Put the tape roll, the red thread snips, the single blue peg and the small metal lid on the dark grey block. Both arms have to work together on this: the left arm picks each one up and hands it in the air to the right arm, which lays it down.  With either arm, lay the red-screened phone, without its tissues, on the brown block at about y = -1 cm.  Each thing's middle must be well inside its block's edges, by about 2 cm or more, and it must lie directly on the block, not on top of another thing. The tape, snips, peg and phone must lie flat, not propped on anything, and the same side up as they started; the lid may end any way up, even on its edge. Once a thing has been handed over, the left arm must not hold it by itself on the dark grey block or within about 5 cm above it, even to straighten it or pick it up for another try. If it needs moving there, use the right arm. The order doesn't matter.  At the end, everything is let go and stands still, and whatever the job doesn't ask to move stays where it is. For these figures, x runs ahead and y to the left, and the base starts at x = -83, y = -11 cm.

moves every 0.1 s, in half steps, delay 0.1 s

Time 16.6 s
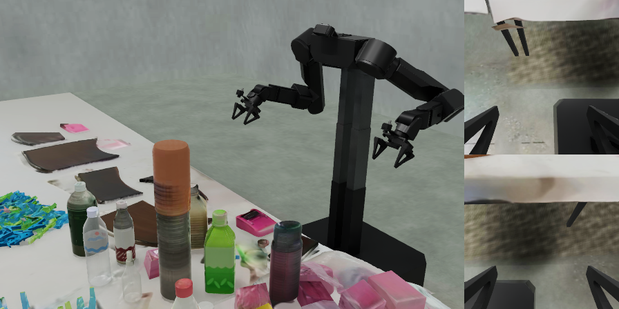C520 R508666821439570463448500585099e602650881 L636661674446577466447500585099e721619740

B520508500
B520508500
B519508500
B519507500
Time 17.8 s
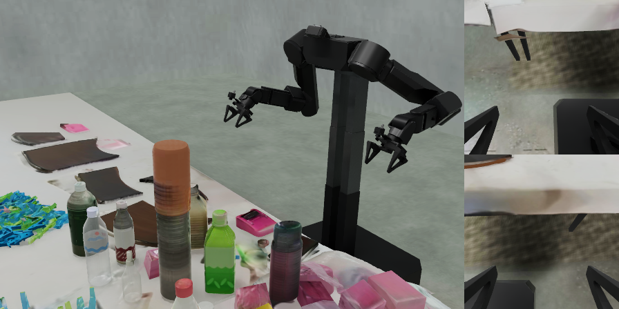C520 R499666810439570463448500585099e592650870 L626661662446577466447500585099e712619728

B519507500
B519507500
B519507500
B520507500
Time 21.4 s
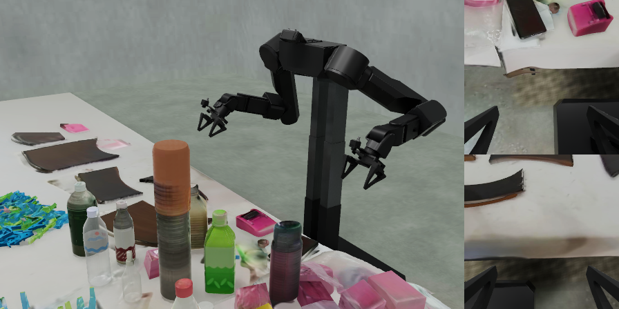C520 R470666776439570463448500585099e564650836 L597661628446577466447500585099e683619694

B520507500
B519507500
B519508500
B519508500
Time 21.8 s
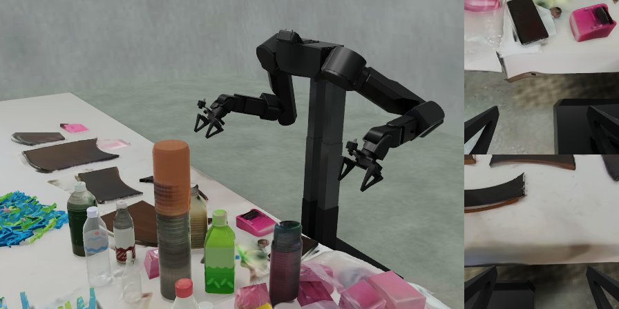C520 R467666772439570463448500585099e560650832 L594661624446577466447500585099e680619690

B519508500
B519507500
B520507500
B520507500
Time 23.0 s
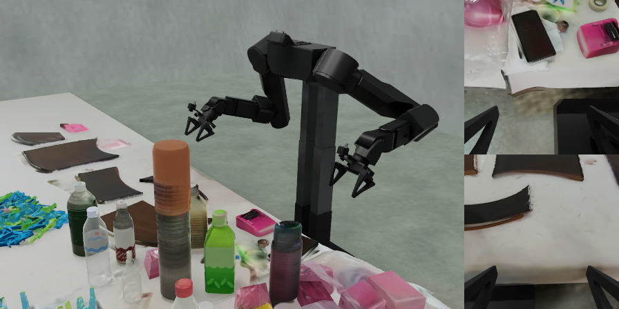C520 R458666760439570463448500585099e551650820 L585661613446577466447500585099e670619679

B519507500
B519507500
B519507500
B519508500
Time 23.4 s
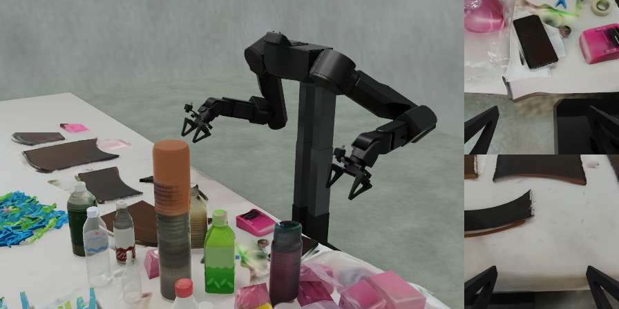C520 R454666757439570463448500585099e548650816 L581661609446577466447500585099e667619675

B519508500
B519508500
B520507500
B520507500
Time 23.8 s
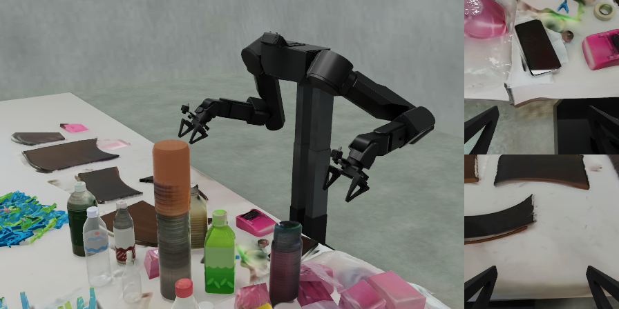C520 R451666753439570463448500585099e545650813 L578661605446577466447500585099e664619671

B520507500
B520507500
B519507500
B519508500
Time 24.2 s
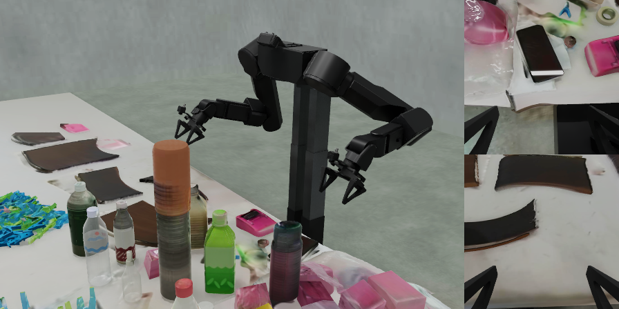C520 R448666749439570463448500585099e541650809 L575661601446577466447500585099e661619667

B519508500
B519508500
B519507500
B520507500
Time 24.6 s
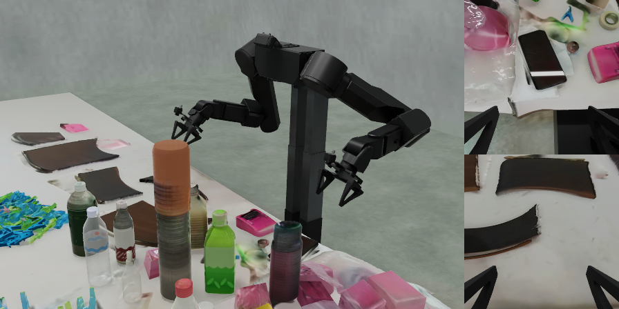C520 R445666745439570463448500585099e538650805 L572661597446577466447500585099e658619664

B520507500
B520507500
B519507500
B519508500
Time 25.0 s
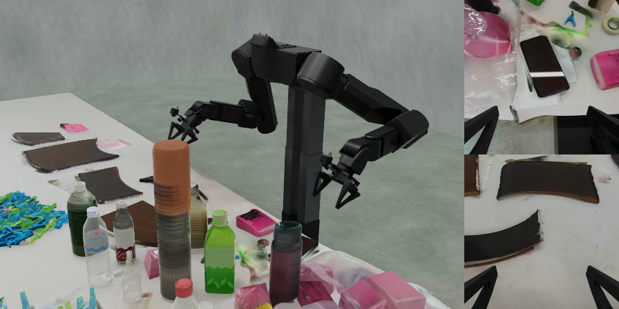C520 R442666741439570463448500585099e535650801 L569661593446577466447500585099e654619660

B519508500
B515506500
B510504500
B506503500
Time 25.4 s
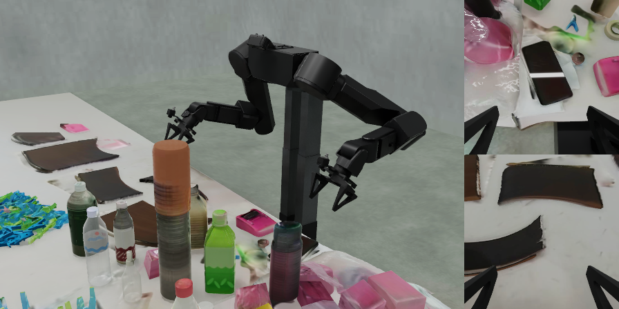C520 R439666738439570463448500585099e532650798 L566661590446577466447500585099e652619656

hold
hold
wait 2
L491510480507498497500
L482520461514494492500
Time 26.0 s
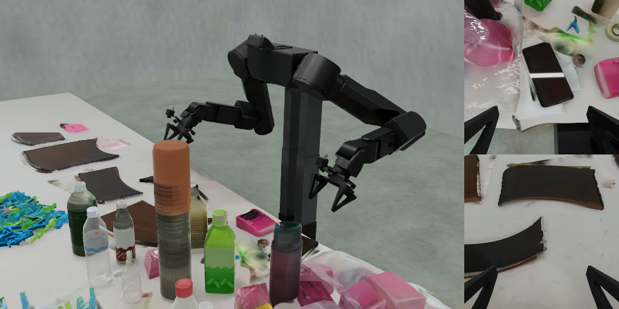C520 R438666737439570463448500585099e532650797 L565661589447578467447500585099e650620654

L457528452517490492500
L448542458518486490500
L453538478516492493500
L452540489514490490500
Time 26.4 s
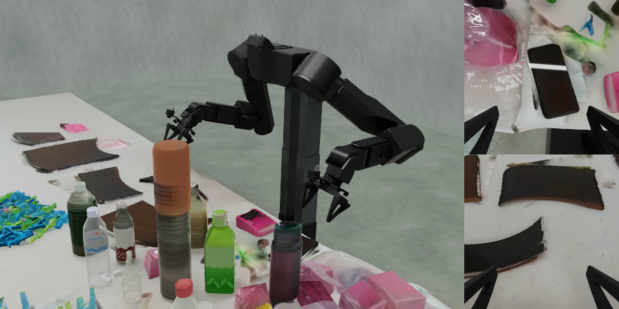C520 R438666737439570463448500585099e532650797 L558666581454584471440494579099e644628641

L450548497515482483500
L436542505512488491500
L450534509510486487500
L473542514516476477500e450528448
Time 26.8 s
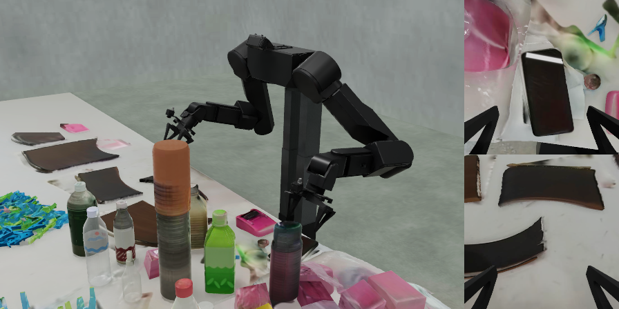C520 R438666737439570463448500585099e532650797 L550673579467590472430496571099e634638631

L473546514515482483500e459514444
L481544505508494484500
L497534498506494487500
L494532501503498495500e493490470
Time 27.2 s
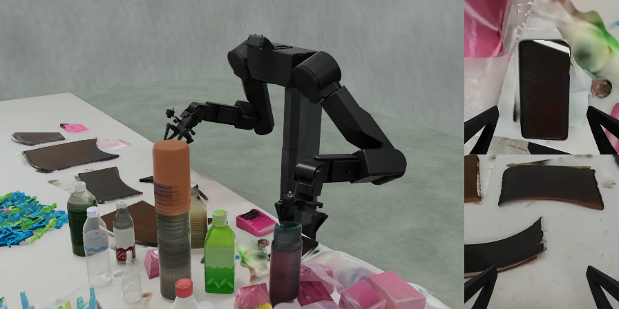C520 R438666737439570463448500585099e532650797 L547680580481595477421499561099e627641623

L498528499e502482471
L504528500503504495500
L506528501
L504528505
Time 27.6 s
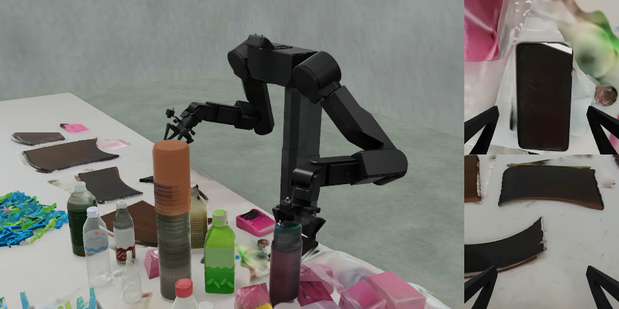C520 R438666737439570463448500585099e532650797 L546684579482595476420500560099e626640619

L501526506e501488479
L500526507e500484477
L505520503500504493500
L506516501
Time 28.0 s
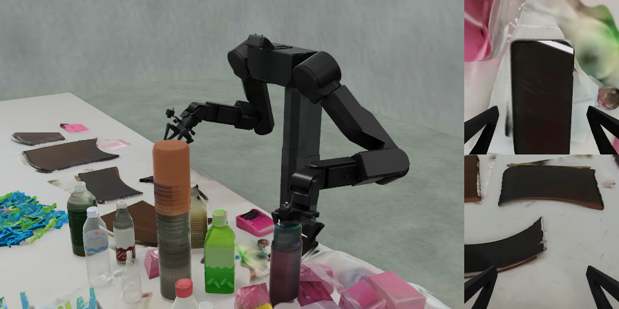C520 R438666737439570463448500585099e532650797 L545687579482596477421499561099e626638617

L504512505
L503508502
L502506501
L502506501
L503508502
L503508502
L503508502
L503508502
L503508502
L502506501
L502506501
L502506501
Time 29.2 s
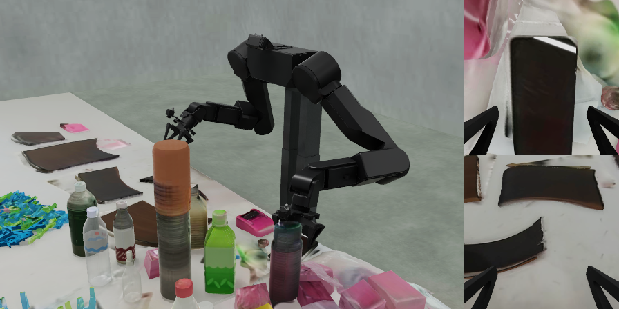C520 R438666737439570463448500585099e532650797 L545688580483596478421500561099e626638616

L503506502
L503504502
L499512497
L496520491
L499524490501498498500
L497520493
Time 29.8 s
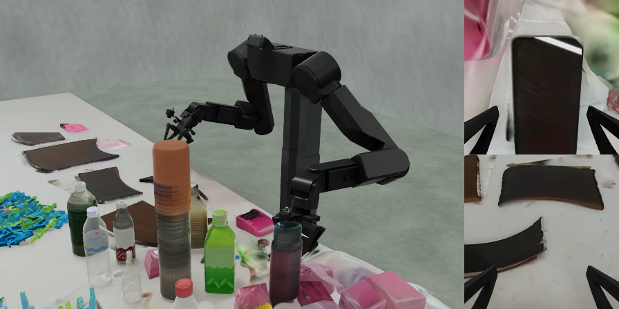C520 R438666737439570463448500585099e532650797 L546690578484596477420501560099e625638616

L496518500e495498490
L494520501e496496488
L497516501
L498508496
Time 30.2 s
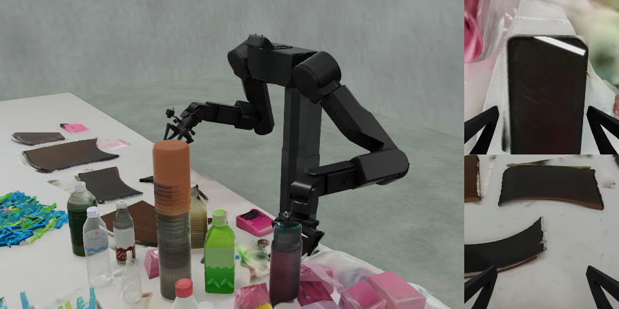C520 R438666737439570463448500585099e532650797 L545693578483596477420501560099e625638615

L497508498
L497508498
L498506499
L497504501
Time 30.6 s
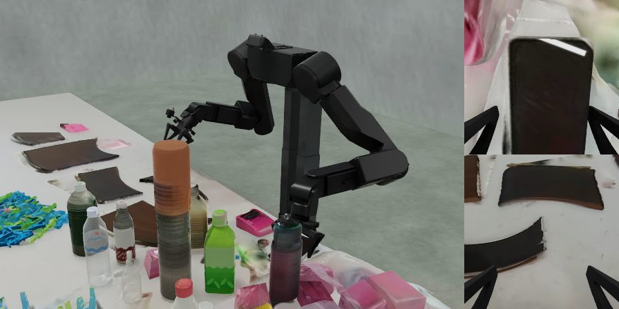C520 R438666737439570463448500585099e532650797 L545694577484596477420501560099e624638615

L496504502
L496504502
L496504502
L497504501
L497504501
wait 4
L499500502502500501492
L499500502502500501492
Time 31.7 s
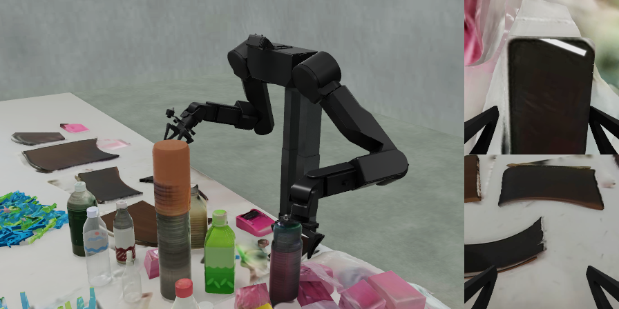C520 R438666737439570463448500585099e532650797 L545695577484596477420501560097e624639615

L499500502500500500485
L500500500500500500485
L500500500500500500485
L500500500500500500492
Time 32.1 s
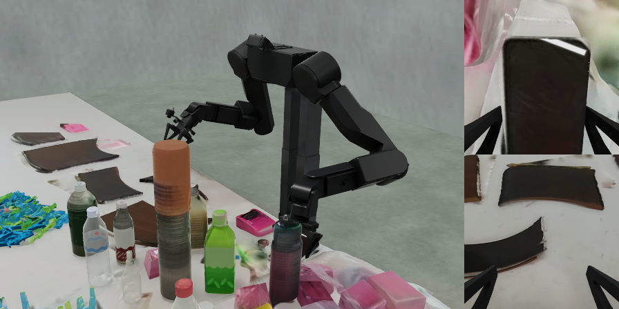C520 R438666737439570463448500585099e532650797 L545695577484596477420500560088e624639615

L500500500500500500492
L500474500500500500492
L500450500
L478430512501512506490
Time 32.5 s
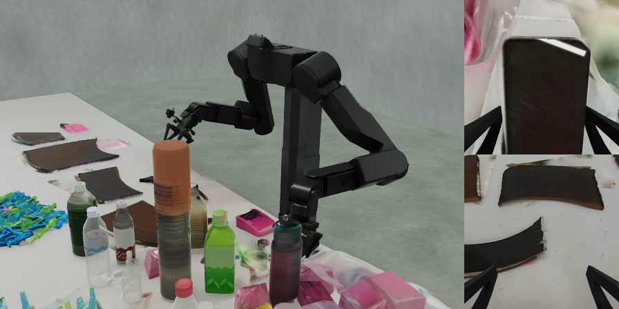C520 R438666737439570463448500585099e532650797 L545694578485597479420500560088e624638614

L451416519501524514490
L440430529501528514490e493472458
L436446531498524515490e482480456
L438458539498526511490
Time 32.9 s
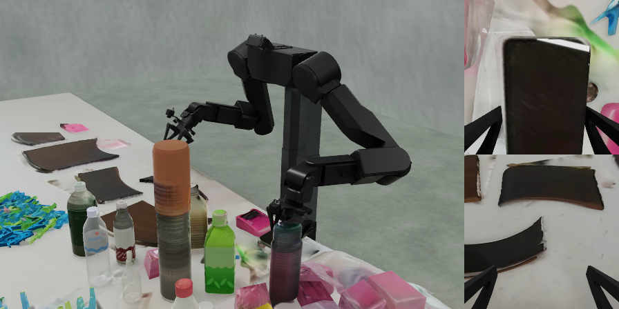C520 R438666737439570463448500585099e532650797 L538683583477596485429493570088e623635609

L442468551503526511490
L442470551502524513490
L443472554502524513490e471502475
L441474558503524514490e466500472
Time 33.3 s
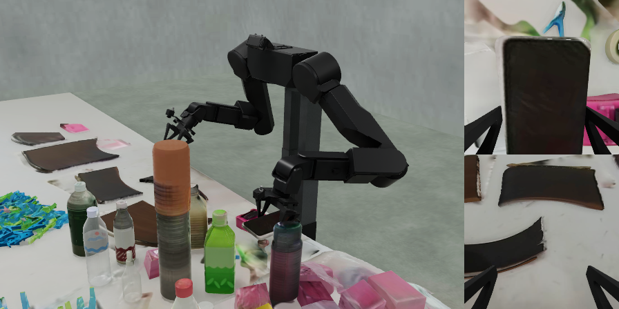C520 R438666737439570463448500585099e532650797 L527679592469595491441488580088e618635604

L443474559503526511490
L445472551500524512490
L440476552502524513490
L439480554502524513490e452514482
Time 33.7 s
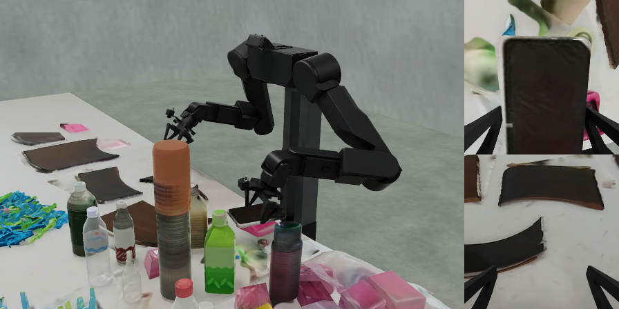C520 R438666737439570463448500585099e532650797 L516675602462593498456484588088e611636600

L435484556502524513490e448516482
L435486552500526512490
L433490548500524512490
L432494545501522510490
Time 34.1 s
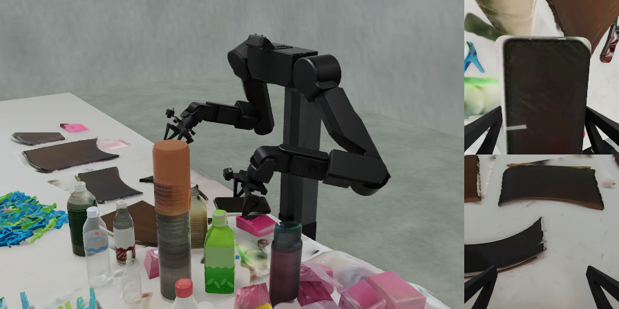C520 R438666737439570463448500585099e532650797 L504673612456590506474481595088e601639596

L430500537500522507490e431514483
L427500530499524506490e425506480
L427502528497524505490
L425504527497522505490
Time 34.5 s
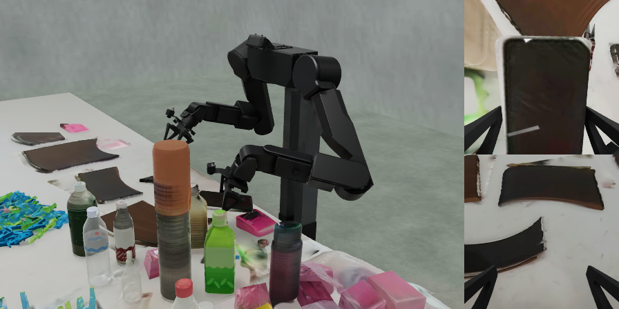C520 R438666737439570463448500585099e532650797 L491673618454588513492482598088e588642593

L426510529498522503490
L424508521497522505490
L422508515496522502490e419492487
L423510511493520500490e414488487
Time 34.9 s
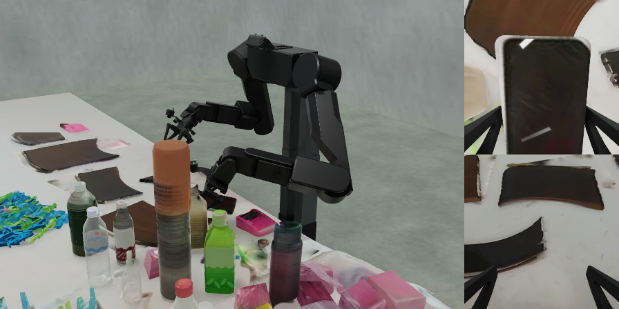C520 R438666737439570463448500585099e532650797 L477675623455587518510484598088e574643592

L421508510493520500490
L420512512494518499490
L421516510492518498490
L420514507490518496490
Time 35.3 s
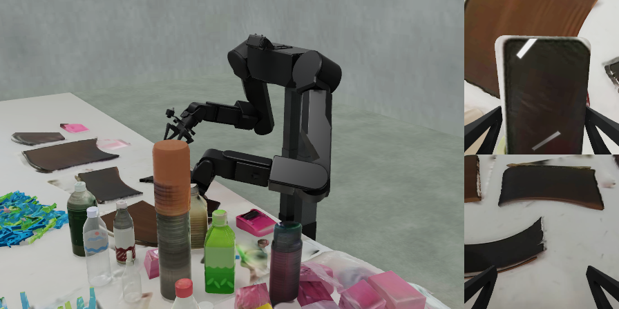C520 R438666737439570463448500585099e532650797 L463678625459589521525489596088e558641591

L421514503490518494490
L419514502489518491490e401466507
L420516500489516491490e399462511
L424520498487514490490
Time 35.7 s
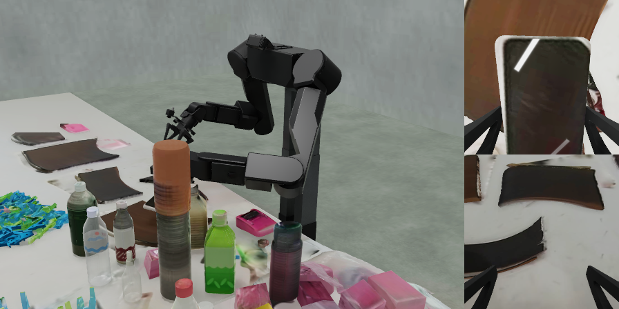C520 R438666737439570463448500585099e532650797 L449681625466592519538495592088e540636592

L434524500489512491490
L445522501491510492490
L465514500493506493490
L478516498495502497490
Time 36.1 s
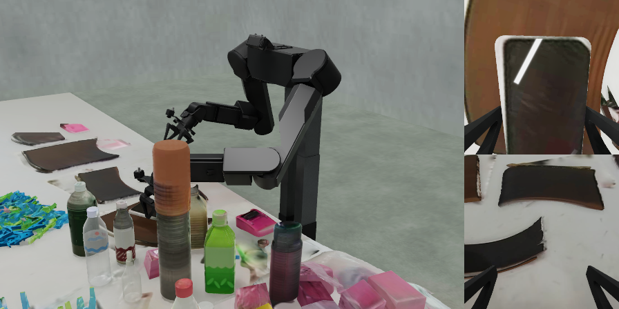C520 R438666737439570463448500585099e532650797 L438685625474595515546498589088e526630595

L486522501
L488522509498502499490
L488516512497504498490
L488504512
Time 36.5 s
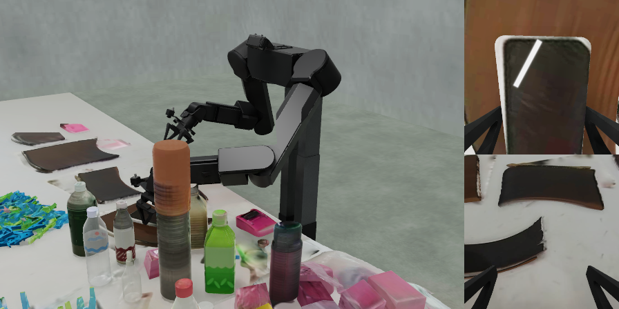C520 R438666737439570463448500585099e532650797 L436690623476596513546499589088e522629597

L486500510
L488502509
L491508511
L491508511
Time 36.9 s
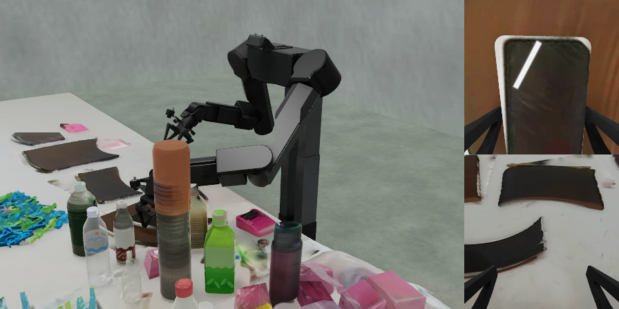C520 R438666737439570463448500585099e532650797 L436693623477596513547500588088e521629598

L493506512
L494502513
L493498515
L493496515
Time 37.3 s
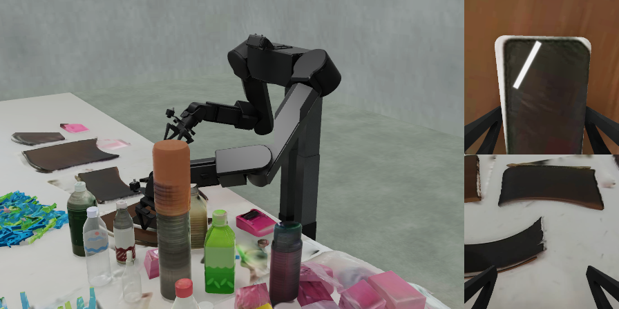C520 R438666737439570463448500585099e532650797 L435694623477596512547500588088e520629599

L493498515
L493496515
L493496515
L493496515
L493496515
L493496515
L494496513
L497498505
hold
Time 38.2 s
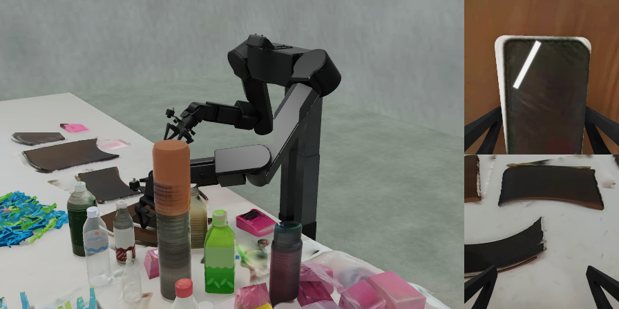C520 R438666737439570463448500585099e532650797 L435694625476596513547500588088e520629599

hold
L500498500500500500514
L500498500500500500513
L500500500500500500510
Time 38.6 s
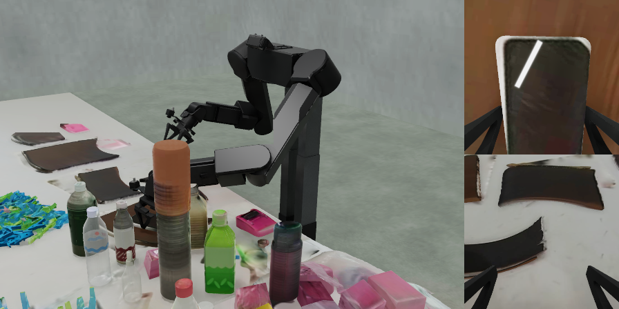C520 R438666737439570463448500585099e532650797 L435694625476596513548500588093e520629599

hold
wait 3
L507474497
L513450494
L524444510505490515500
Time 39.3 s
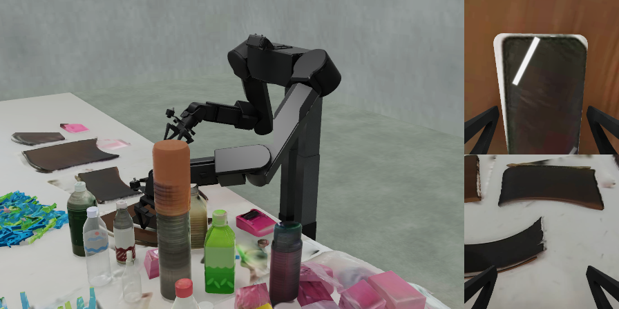C520 R438666737439570463448500585099e532650797 L435692626478597512549500587099e521630599

L541456509506478525500
L571484530508482521492
L583500549510486518492
L566488545508486517485
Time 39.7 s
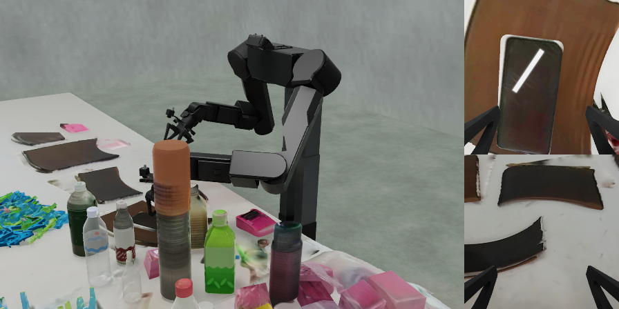C520 R438666737439570463448500586099e532650797 L442685630463592511536503593094e533636596

L562480533507484519485
L565482533506484520485
L572490532507486516485
L574494536508486514485
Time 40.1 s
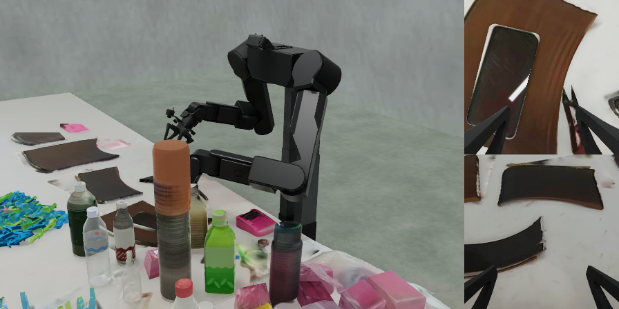C520 R438666737439570463448500586099e532650797 L453682638450586510525503597070e547646599

L568488530507482519485
L568490530506484518489
L561512523506488513494
L547526515505490510500e567526532
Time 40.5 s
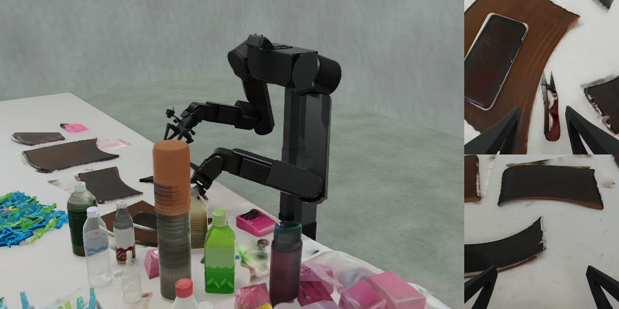C520 R438666737439570463448500586099e532650797 L464681646438578507513502599050e560653604

L540536503501488506500e558522528
L529526502503492502500
L514520497
L506520494
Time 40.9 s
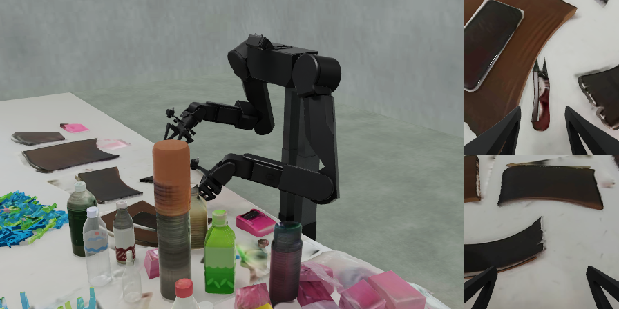C520 R438666737439570463448500586099e532650797 L469685648433574505508501600049e569657609

L509528494
L510528492
L511530493
L512530496
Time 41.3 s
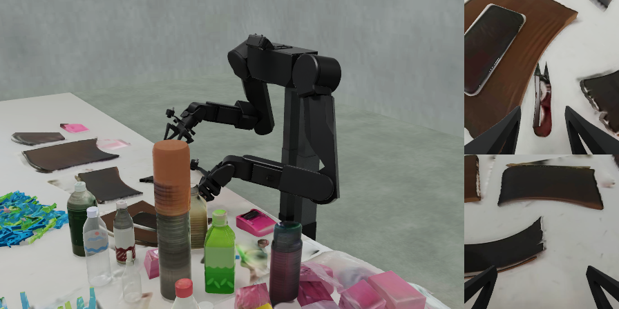C520 R438666737439570463448500586099e532650797 L468686647431573504508501600049e569657609

L512532496
L513528494
L515522495
L514516497
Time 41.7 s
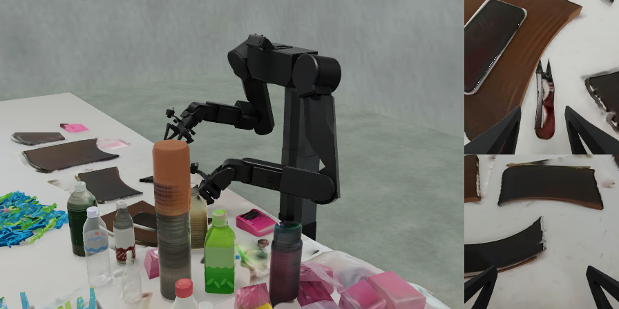C520 R438666737439570463448500586099e532650797 L468689647432573504507502600049e569657609

L511514497
L511514497
L512514496
L512514496
L512514496
L508510498
L507506497
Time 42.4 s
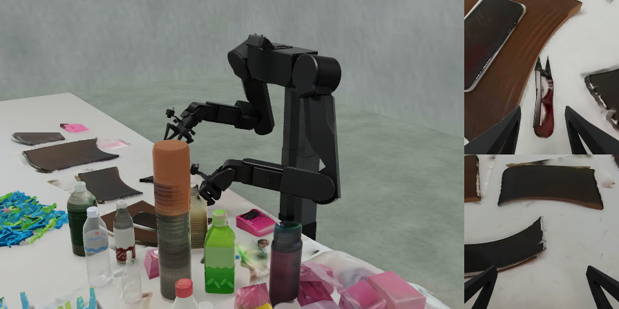C520 R438666737439570463448500586099e532650797 L469690647432574504507501600049e570657610

L504504498
L503504495
L505504496
L504504498
L504504498
L502502497
L504502498
L504502498
L502502497
L502502497
L507514497
L511522497500498500500
L515526498
